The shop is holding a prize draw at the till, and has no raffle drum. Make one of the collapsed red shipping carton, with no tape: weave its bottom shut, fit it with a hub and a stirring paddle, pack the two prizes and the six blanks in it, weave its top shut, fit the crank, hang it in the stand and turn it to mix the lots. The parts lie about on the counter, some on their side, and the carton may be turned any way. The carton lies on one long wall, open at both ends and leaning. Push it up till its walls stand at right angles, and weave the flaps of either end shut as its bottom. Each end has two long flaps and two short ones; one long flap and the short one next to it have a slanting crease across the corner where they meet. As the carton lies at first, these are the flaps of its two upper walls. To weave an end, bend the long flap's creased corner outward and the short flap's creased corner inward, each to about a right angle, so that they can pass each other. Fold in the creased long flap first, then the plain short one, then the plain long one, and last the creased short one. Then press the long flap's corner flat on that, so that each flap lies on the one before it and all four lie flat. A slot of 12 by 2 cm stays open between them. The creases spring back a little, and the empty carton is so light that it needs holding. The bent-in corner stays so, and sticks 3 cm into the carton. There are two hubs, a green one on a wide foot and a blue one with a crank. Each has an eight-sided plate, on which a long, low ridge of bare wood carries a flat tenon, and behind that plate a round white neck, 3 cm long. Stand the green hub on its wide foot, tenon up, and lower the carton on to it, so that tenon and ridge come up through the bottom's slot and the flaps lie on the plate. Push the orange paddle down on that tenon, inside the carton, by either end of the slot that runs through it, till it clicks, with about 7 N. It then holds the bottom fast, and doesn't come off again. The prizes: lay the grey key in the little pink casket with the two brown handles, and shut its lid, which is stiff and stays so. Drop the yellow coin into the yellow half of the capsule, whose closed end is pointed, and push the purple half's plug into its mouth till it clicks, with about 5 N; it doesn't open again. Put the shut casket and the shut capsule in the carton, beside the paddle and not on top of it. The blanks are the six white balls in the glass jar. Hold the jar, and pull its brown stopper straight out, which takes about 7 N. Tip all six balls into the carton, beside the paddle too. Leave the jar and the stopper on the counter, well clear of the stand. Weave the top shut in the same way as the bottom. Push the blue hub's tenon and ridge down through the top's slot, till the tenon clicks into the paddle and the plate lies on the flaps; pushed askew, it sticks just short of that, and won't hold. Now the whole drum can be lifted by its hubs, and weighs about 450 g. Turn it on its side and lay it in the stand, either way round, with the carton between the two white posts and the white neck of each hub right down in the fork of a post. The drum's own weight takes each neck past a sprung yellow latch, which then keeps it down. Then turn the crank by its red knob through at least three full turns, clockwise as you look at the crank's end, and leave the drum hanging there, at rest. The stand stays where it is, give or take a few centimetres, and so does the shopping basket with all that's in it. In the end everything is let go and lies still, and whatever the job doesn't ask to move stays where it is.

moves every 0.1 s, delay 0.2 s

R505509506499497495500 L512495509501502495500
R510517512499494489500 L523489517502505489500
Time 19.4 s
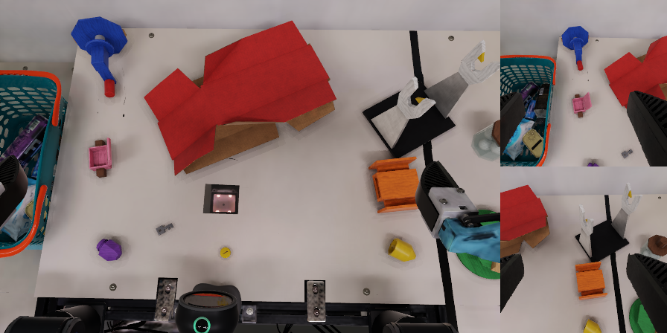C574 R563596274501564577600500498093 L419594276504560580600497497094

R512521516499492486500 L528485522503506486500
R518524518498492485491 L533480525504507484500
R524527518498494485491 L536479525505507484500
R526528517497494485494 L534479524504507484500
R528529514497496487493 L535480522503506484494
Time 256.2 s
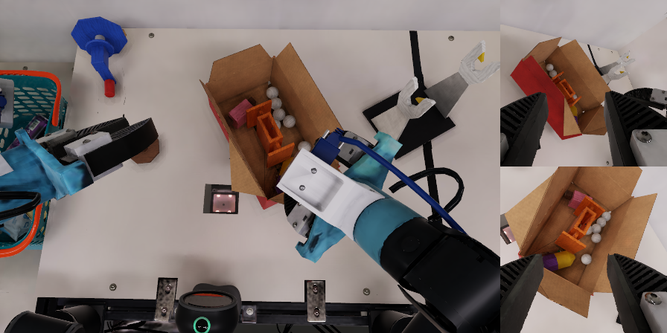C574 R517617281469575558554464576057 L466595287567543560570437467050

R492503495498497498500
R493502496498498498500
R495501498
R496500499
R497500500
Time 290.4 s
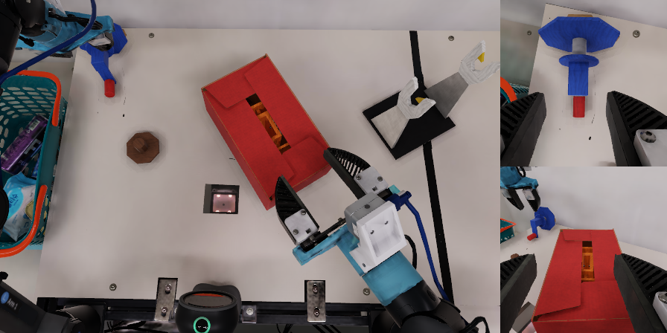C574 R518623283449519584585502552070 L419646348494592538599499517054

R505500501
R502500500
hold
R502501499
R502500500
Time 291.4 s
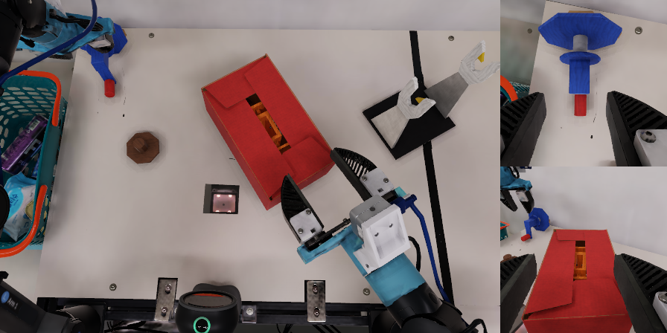C574 R520623283451517585587500550070 L419646348494593537599500517054

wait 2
L499513506499500500490
L498527512498500500490
L497531515499500500494
L496528518500499500495
L496523519
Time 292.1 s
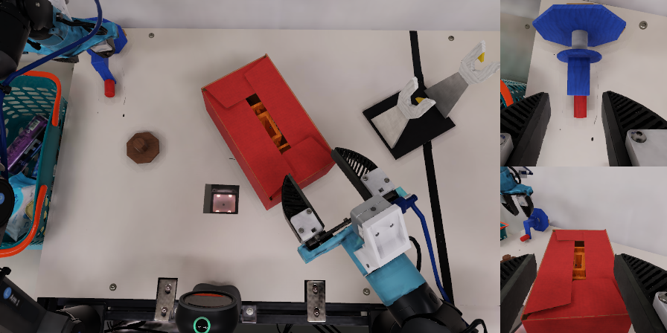C574 R520623283451517585587500550070 L419652348494594534599501516045

L496518517
L496513515504499500500
L496504512504499500500
L496499509503499500500
L496498506
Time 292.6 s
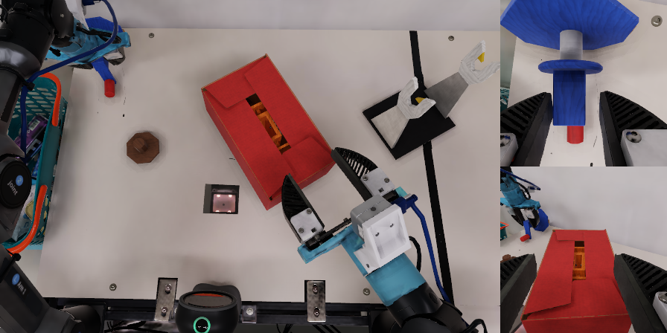C574 R520623283451517585587500550070 L420663352494594532599501515041

L496497506
L496496506503499500460
L496495505503499500460
L497495505503499500474
L498496504502500500475
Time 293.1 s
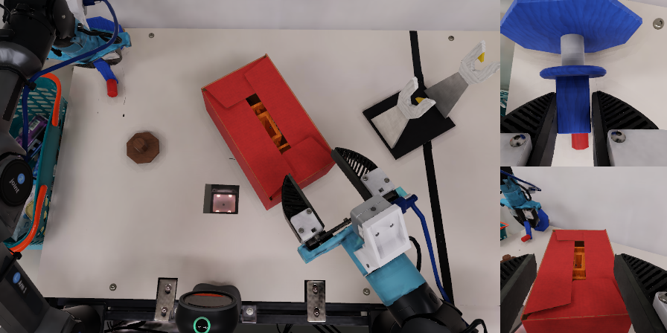C574 R520623283451517585587500550070 L419664353493594533599501516027

L499496503502500500475
L500496503502500500475
L500482502
L500467500
L500471498
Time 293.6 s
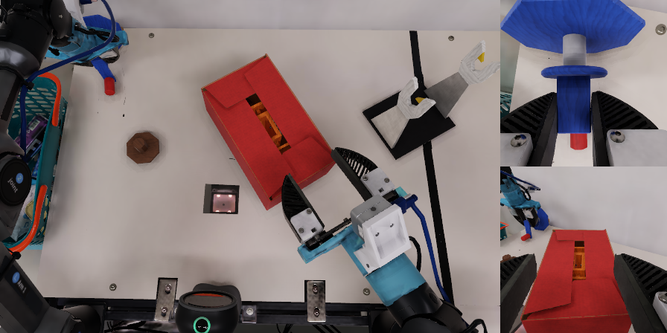C574 R520623283451517585587500550070 L418663354493594534599501516026

L500482495
L500494495
L500499495
L500499495
L500499495
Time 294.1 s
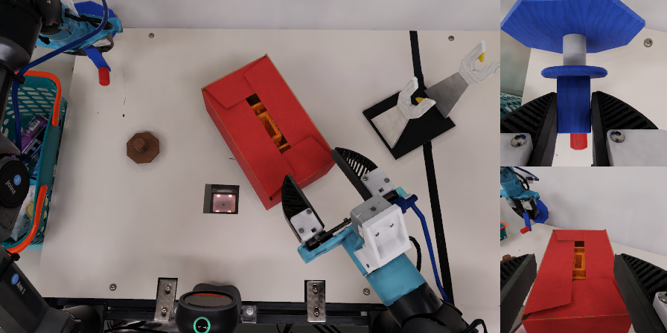C574 R520623283451517585587500550070 L418656355493593536599501517026

L500499496
L501499498
L501499499
hold
hold
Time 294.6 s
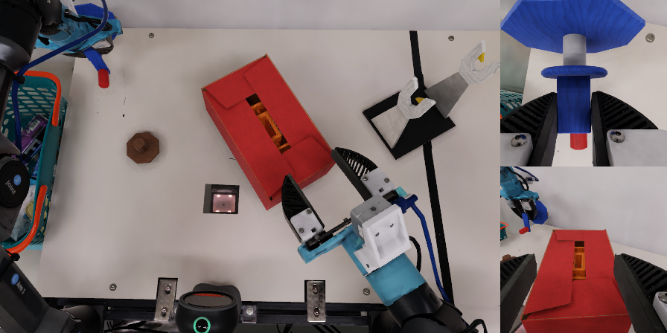C574 R520623283451517585587500550070 L418656354493594535599501517026

hold
hold
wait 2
L509490496501495493490
L518481492502490486490
L525473488503486481490
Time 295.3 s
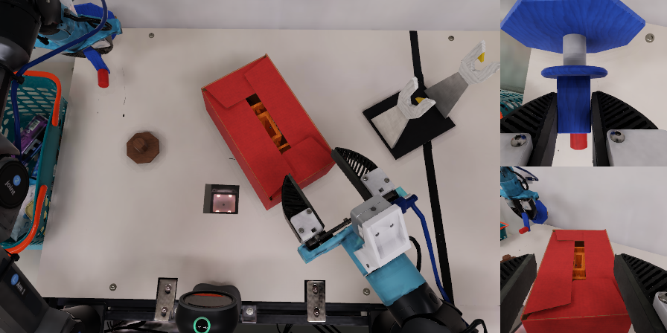C574 R520623283451517585587500550070 L418655354493593535599501517026

L528472486503485479490
L529474485502485478490
L530476484501485478490
L531476484500486477490
L531475485500486477490
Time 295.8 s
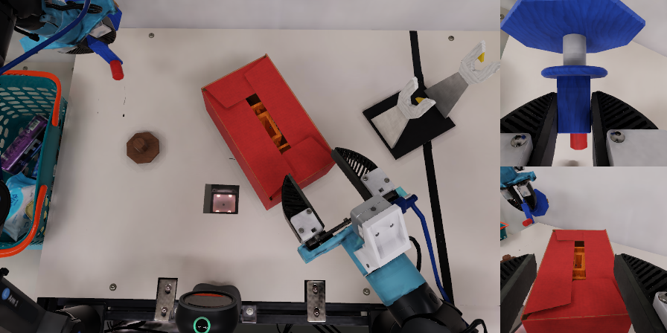C574 R520623283451517585587500550070 L427643350509591540591476533026

L532474485500486477490
L532473485499486477490
L532473485498486477490
L534472485498487476490
L536473484498488476490
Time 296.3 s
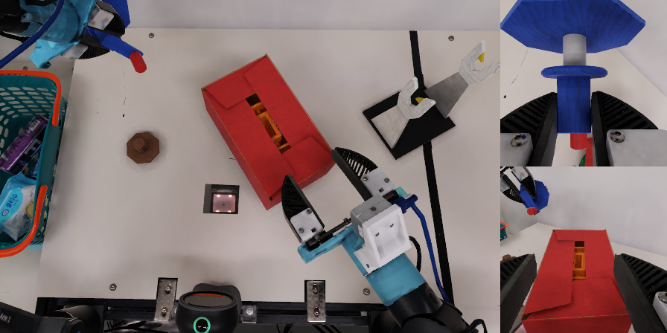C574 R520623283451517585587500550070 L438631344527585544572451549026

L537473484498489476490
L538473485497489476490
L537472485496489475490
L537473485495489475490
L536474484494489475490
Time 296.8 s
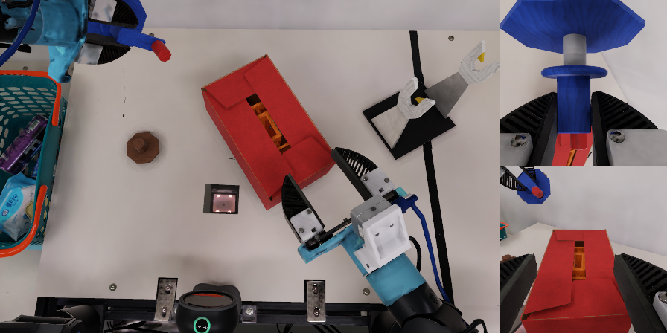C574 R520623283451517585587500550070 L451619336545576548545435561026

L536476484493490476490
L535477484493490476490
L535478484492491476490
L534479484491491476490
L534482485489491476490
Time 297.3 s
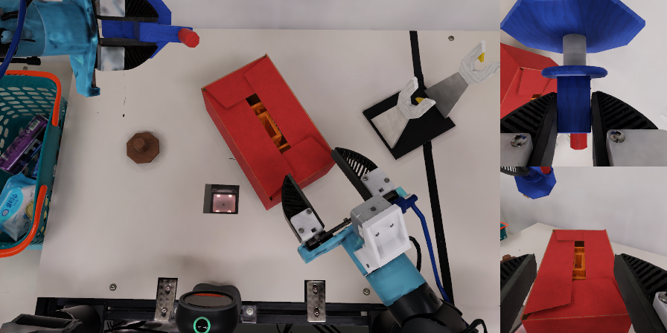C574 R520623283451517585587500550070 L464608329559563550514431571026

L534484485488491476490
L534488486486491477490
L534490486486491477490
L534495486484491478490
L535498487484492479490
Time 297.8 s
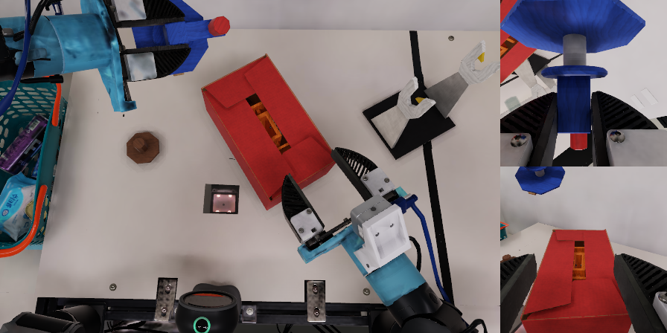C574 R520623283451517585587500550070 L477600322571551549485443581026

L536504488482492480490
L538510488481491481490
L538517488481491484490
L536522489481492487490
L531522491484493490490
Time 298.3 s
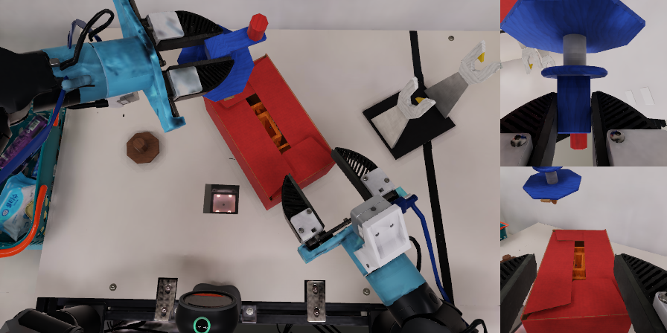C574 R520623283451517585587500550070 L491601315577543547465468588026

L525522494487494493490
L521523496490495496490
L518523498491496498490
L515521498492497498490
L512519499493497498490
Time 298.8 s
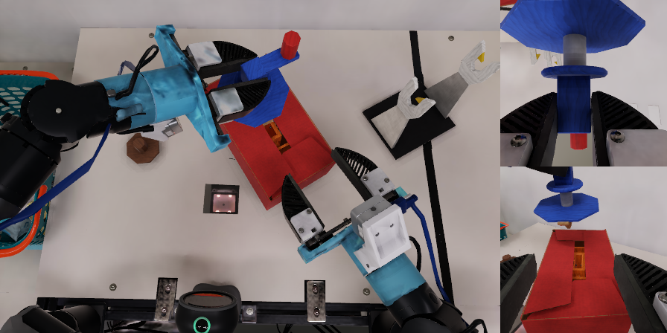C574 R520623283451517585587500550070 L502607311578542545456486589026

L510518499494498499490
L510517499494498499490
L510516499494498499490
L509516499495498499490
L509516499495498499490
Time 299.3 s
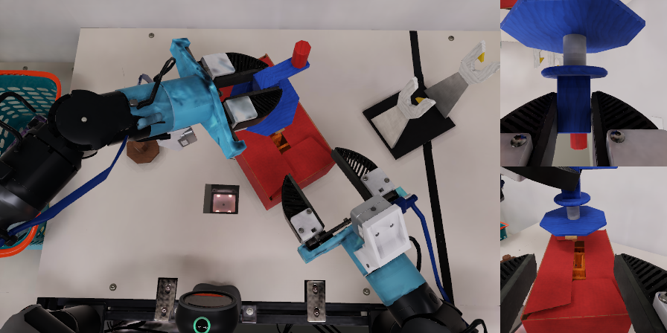C574 R520623283451517585587500550070 L505610309578543545454491589026

L507514499495498500490
L505512500496498500490
L504510500497498500490
L503510501
L502510501
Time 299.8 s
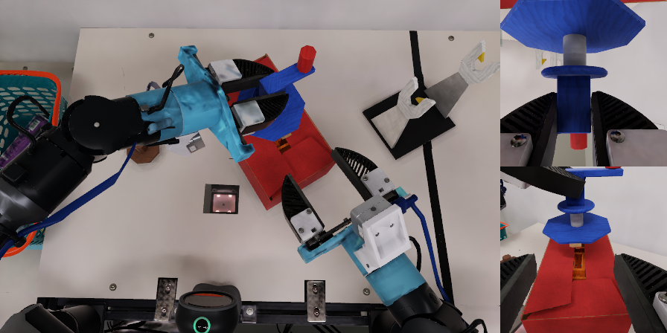C574 R520623283451517585587500550070 L507612309578544544453495588026

L502510501
L502508501
L502505500
L501503500
hold
